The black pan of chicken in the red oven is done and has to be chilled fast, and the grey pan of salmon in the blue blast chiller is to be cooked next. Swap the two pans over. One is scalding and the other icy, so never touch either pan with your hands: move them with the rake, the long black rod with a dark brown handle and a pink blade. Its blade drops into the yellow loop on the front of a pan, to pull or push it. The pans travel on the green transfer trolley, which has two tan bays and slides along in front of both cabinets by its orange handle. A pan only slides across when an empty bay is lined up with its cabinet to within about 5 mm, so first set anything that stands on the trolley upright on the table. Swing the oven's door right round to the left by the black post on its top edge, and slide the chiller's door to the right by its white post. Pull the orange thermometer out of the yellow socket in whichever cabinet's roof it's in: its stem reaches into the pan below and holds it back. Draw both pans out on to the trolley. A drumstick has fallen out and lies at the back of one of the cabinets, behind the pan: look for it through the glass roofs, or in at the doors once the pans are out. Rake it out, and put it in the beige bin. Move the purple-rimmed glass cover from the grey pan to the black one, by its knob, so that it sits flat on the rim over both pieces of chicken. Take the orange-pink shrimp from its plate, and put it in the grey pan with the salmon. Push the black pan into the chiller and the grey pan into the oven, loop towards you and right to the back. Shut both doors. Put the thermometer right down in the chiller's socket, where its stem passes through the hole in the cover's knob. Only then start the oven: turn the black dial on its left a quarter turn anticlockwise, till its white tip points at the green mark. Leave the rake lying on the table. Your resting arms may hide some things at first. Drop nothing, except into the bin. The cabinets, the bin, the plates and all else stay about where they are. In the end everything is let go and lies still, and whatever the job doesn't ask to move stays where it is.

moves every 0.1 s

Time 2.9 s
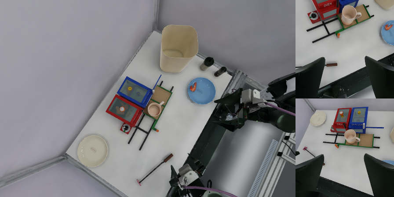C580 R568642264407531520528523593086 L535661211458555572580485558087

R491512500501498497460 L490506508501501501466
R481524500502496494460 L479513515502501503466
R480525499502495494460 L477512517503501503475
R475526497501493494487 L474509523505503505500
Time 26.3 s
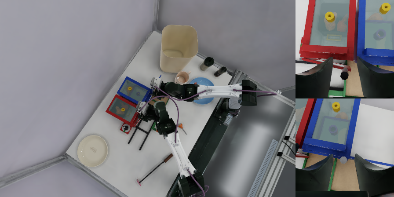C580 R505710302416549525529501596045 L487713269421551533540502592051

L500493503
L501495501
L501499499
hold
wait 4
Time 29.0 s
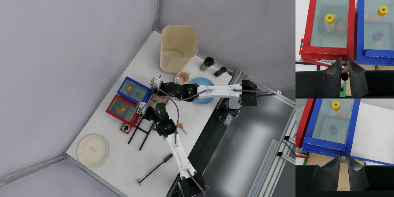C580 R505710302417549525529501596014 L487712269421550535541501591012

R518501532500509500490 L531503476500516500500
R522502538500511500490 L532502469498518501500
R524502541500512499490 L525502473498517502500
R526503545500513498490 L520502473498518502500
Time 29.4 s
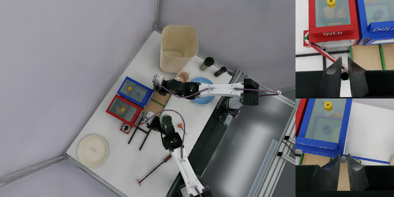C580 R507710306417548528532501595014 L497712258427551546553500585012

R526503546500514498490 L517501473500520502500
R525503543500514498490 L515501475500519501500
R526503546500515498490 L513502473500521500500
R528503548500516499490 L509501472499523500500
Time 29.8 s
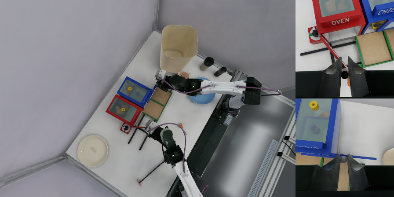C580 R512710314419549533538501592013 L499712246435549557566500575012

R527503547500516499490 L507502472499521500500
R526503546500515499490 L505502470498523500500
R524503542500515499490 L500502470498524500490
R522503537500514499490 L499502473498524500490
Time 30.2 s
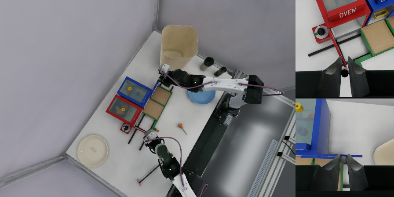C580 R516710322422549538544501590013 L498712237443549566576500565013

R519503531501512499490 L494503471497525499490
R516503526501511499490 L489503470497525499490
R514503522501510500490 L488503472497523499490
R513503521501509500490 L481503472497522499490
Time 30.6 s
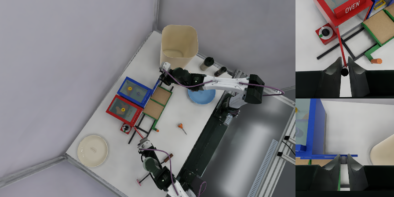C580 R517710324423549540547501588013 L492712227459548578589500546013

R513503520501509500504 L476503475496523499504
R512503520500509499500 L474503479496521498500
R511503519500508499490 L466503482495521498500
R509503515500507499490 L462503487496522499500
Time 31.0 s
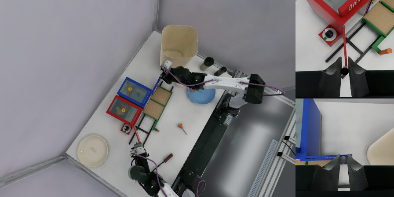C580 R519710327424549543550501587013 L485712223474548584595500530012

R506503509500505499490 L462503489497519499500
R504503505500504499490 L461503493498517501500
R503503504500503499490 L466502497498515502490
R503503503 L467502498498511502490
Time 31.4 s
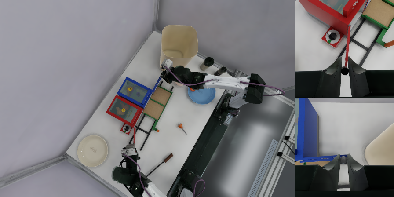C580 R520710329426549545553501585013 L476712222493550586599497510013

R502503502 L468502500499509502504
R502502501 L470502501499506503500
R501503500 L471502501500505503490
R501502499 L475502501500504502490
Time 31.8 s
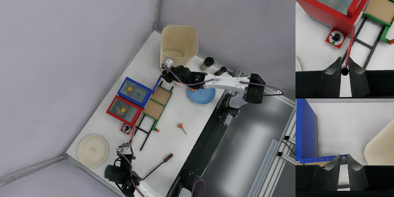C580 R520710330426549547554501584013 L471712222499551586600497503013

R500502498 L477502501501504502490
R500502498 L476502502501504502490
R500502498 L476501502501504502490
R500502498 L475501503501504502490
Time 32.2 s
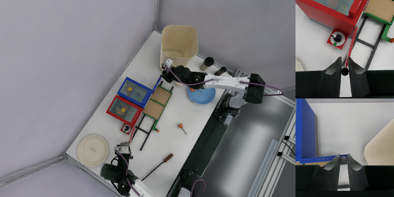C580 R520710330427549547554501584013 L469712223503552586600497498013

R500502498 L478501502502502502490
R500502498 L480501501502501502490
R500502498 L483501499502500502490
R500502498 L483501499
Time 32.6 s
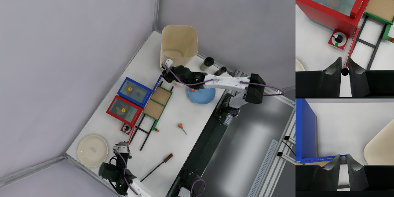C580 R520710330427549547554501584013 L468712224504552585600497497013

R500502498 L483501499
R500502498 L483501499
R500502498 L485501499
R500502498 L488502498
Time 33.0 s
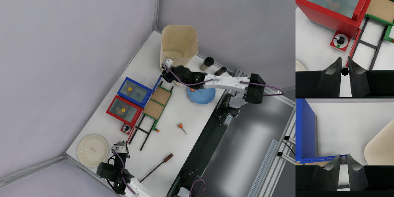C580 R520710330427549547554501584013 L466712225506550586600497495013

R500502498 L491502496
R500502498 L493502496
R500502498 L494502496499498502490
R500502499 L494502496499498502490
R500502499 L494502496499498502490
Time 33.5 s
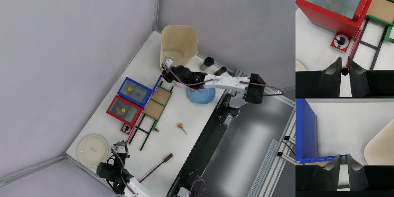C580 R520710330427549547554501584013 L465712225506549587600497495013

R500502499 L494502496
R500502499 L495502496
R500502499 L496502496
R500502499 L496502496
R500502499 L497502496
R500502499 L497502496
L497502496
L497502496
L497502496
L497502496
L497502496
L497502496
L499501498
L501500501
L501500500499499501531
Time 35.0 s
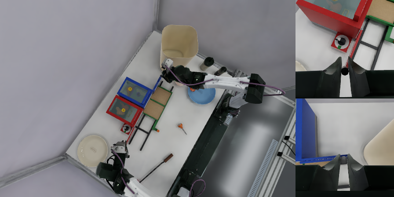C580 R520710330427549547554501584013 L465712225505549587600498495014

L501500500499499501531
L503501500499499501527
L515501506500503496500
L517501508500503497500
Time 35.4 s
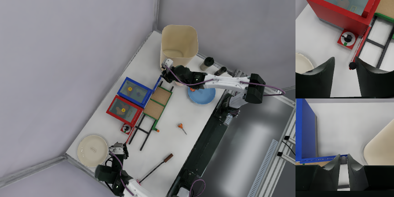C580 R520710330427549547554501584013 L461712223500550587600501499043

L517501508500504497500
L516501508500503497500
L516488495500503497500
L515476483500503497500
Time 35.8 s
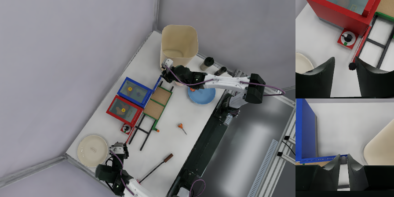C580 R520710330427549547554501584013 L461712223499551586600502500043

L525468474501503497506
L533465469503502496506
L542466471505502496500
L555479479507502494500
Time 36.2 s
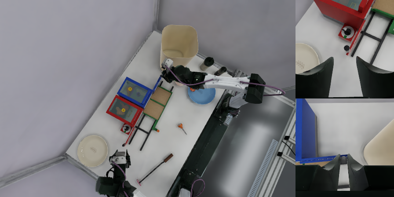C580 R520710330427549547554501584013 L465703212494551586600507503049

L562493486508502492500
L564501490509502491500
L546498497509502493500
L542496501511501494500
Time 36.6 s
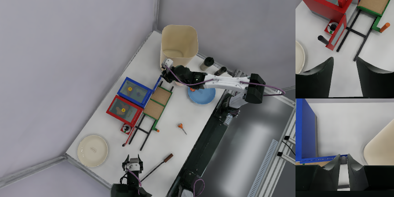C580 R520710330427549547554501584013 L480703207493549587600506504049

L543498504512500495500
L553505504512499493500
L543499506511500494500
L540498512512500495500
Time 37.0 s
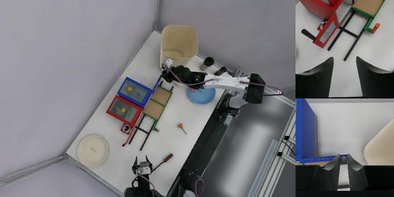C580 R520710330427549547554501584013 L491706205488545589599506510049

L540503516513500495500
L550514518513500493500
L539509515511500494500
L532506517511498496500
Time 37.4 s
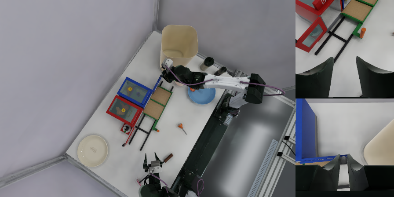C580 R520710330427549547554501584013 L504709209487535593599505512049

L529509519511496496500
L536518520511495495500
L529513517508496495500
L517511522509495497500
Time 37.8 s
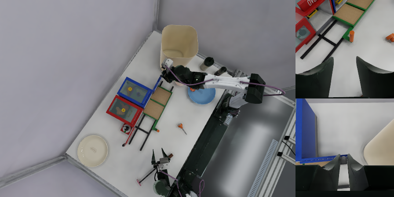C580 R520710330427549547554501584013 L515714213485528595599504515049

L508514528509494497500
L511525533509494496500
L509520527507495496500
L501514528508493499500
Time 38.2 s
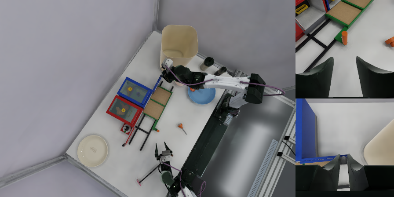C580 R520710330427549547554501584013 L519724221482526595598500518049

L494506531511493502500
L496511536511495502500
L500510527508497500500
L497499524508497501500
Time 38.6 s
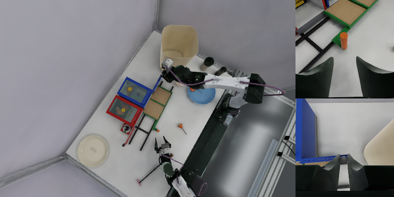C580 R520710330427549547554501584013 L519732229478524595597499523049

L493486524510497503500
L495494525507499502500
L497500524504500500500
L497497523504501500500
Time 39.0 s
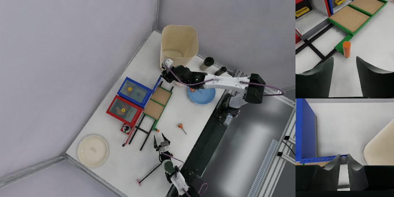C580 R520710330427549547554501584013 L517732233474519595597501526049

L498495521504502500500
L498498519503502499500
L499501517502502498500
L501503517502502498500
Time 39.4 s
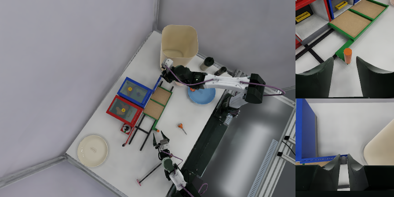C580 R520710330426549547554501584013 L515731236474517595596502527049

L501503517501503498500
L502502515501503498500
L503500513501503498500
L504500510501503498500
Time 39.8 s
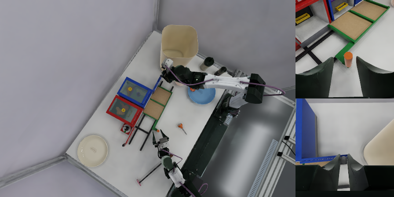C580 R520710330426549547554501584013 L515731239473516595596502527049

L505502509501503498500
L504502509501503498500
L504502508501503498500
L503501507500502498500
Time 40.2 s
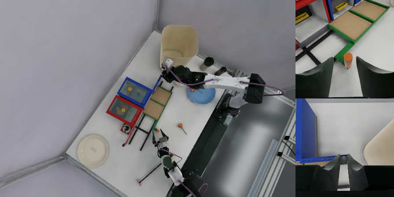C580 R520710330426549547554501584013 L515732239474516595596501527049

L503499505
L503499503
L502501501
L501502499
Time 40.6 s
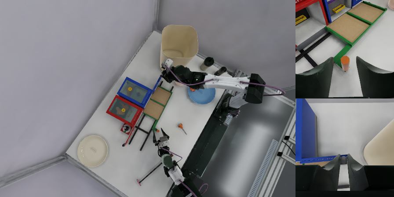C580 R520710330426549547554501584013 L516731241475515596597500525049

L500502499
L500502499
hold
hold
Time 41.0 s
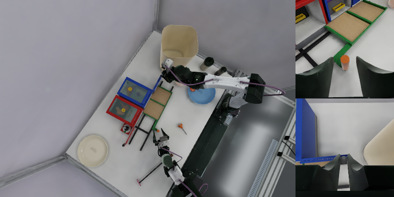C580 R520710330426549547554501584013 L516732241475516596597500525049

hold
hold
hold
L500498500
R500501499500500500514 L500498500
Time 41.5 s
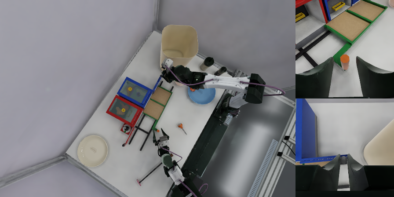C580 R520710330426549547554501584013 L516732241475517595597500525049

R500501499500500500514 L500498500
R500501499500500500513 L500498500
R494491498500499504500
R490481499502500507500
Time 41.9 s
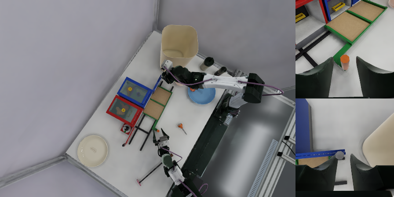C580 R523716330430555546554498584026 L516732241475517595597500525049

R490480499502500508500
R490480499502500507500
R491481499502500507500 L500500500500500500461
R492483500501500506500 L500500500500500500461
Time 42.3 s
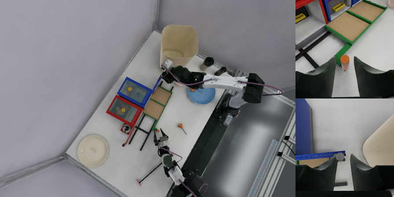C580 R522715330429553546554499584026 L516732241476516596597500525027

R494485501501500505500 L500500500500500500472
R496487501501500504500 L499500500500500500495
R497489500500500503500 L499500499500500500495
R499491500 L499500499500500500495
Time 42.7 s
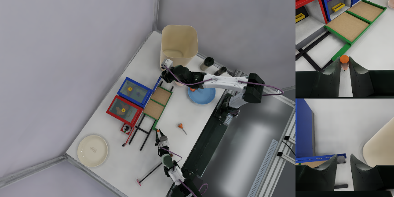C580 R521713331428551547554500584026 L516732241476516596597500525016

R509484493 L499500500500500500504
R519477487
R521481486
R523492473499497497518
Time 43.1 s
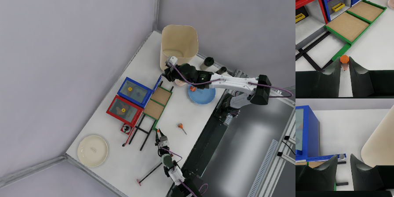C580 R523699330424543548555502584028 L516732241476516596597500525016

R523511462498493493518
R524526452497490489513
R521532448497488489500 L497502495
R516531449498487490500 L495504491
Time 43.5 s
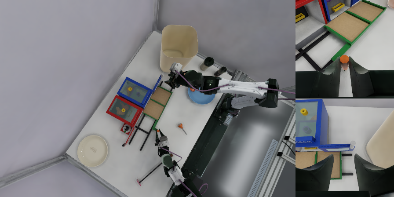C580 R527698319421544543549502587043 L516732241476516596597500524016

R513533448499486491500 L493506487
R510532460499488491500 L494506487
R510532460499488491500 L492506482
R509529459499487493500 L489506478
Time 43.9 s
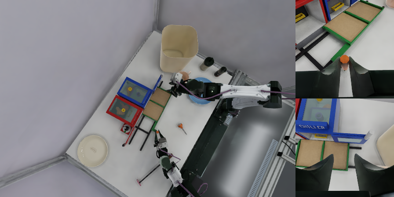C580 R529702305418547533538501592043 L515732238479516596598499521016

R510530451500485493500 L487506474500497501500
R509527459500487494500 L489506478499497501500
R507525459500487494500 L489506478499497501500
R507525459501486495500 L489506477498496500500
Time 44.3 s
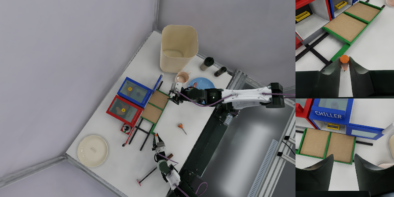C580 R530705293416548524528501596043 L512732234480515597598499520016

R509527452501484494500 L487506473498496500500
R509526460501486494500 L488506477498496500500
R509524460501487495500 L490506479498496500500
R508524460501487495500 L491506481498496500500
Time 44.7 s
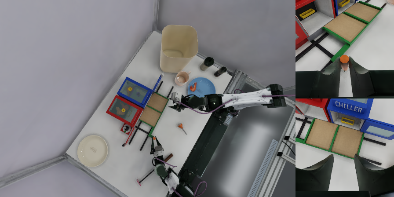C580 R531708280414549514516501599043 L510732229480514597598499520016

R510527453501485495500 L490506480498495500500
R509525461501487495500 L491506482498495500500
R510527462501487494500 L494506487498495500500
R510527461502487494500 L495506490498495500500
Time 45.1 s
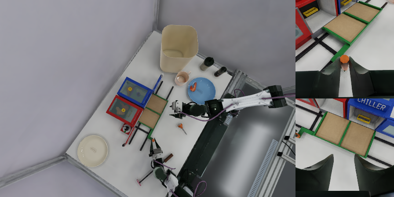C580 R532709270413549505506501600043 L508732226480514597598499520016

R510530454502485494500 L496506492498495500500
R510531461502486493500 L496506492498495500500
R510534462502487493500 L496506492498495500500
R510537462503486492500 L496506492498496500500
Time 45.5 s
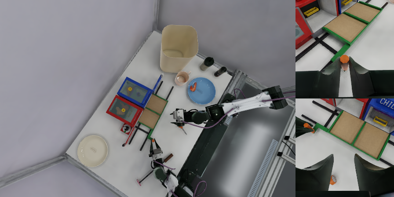C580 R533709256412548494493501600043 L508732225479514597598499521016

R511540454503484492500 L497506494498496500500
R511538462503486491500 L498505495498497500500
R511537462504487492500 L499505497498498499500
R510535461504487493500 L499505498
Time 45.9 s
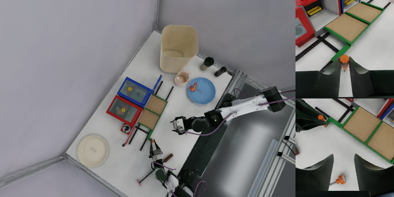C580 R534713246415550485483501599043 L507732224477514596597500523016

R510535454504485493500 L500505499
R508531462504487494500 L500505499
R506527463503487495500 L500505499
R505523460502486496500 L500505499
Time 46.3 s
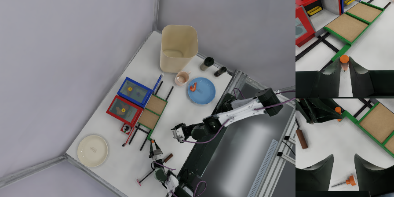C580 R536719234418553476472500596043 L507732224477514596597500523016

R505523452502484496500 L500505499
R506524459503486496500 L500505499
R507526460503486496500 L500505499
R508526460503485496500 L500505499
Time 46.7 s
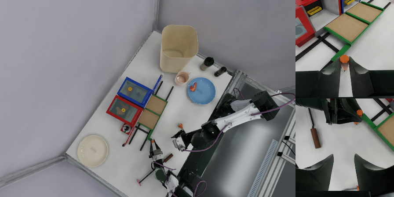C580 R537721221422553466460501592043 L507732224477514596597500523016

R508526453503484496500 L500505499
R508525460503486496500 L500504499
R507527462503486496500 L500504499
R506528466504487496500 L500505499
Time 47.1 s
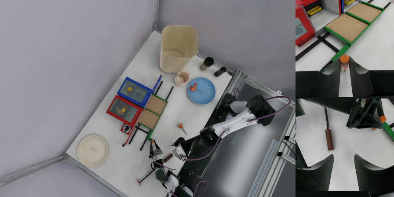C580 R538723209427553457451501587043 L507732224477514596597500523016

R504528466504488496500 L500504499
R506528468504488496500 L500504499
R507527474504490496500 L500504499
R504527482503492496500 L500504499
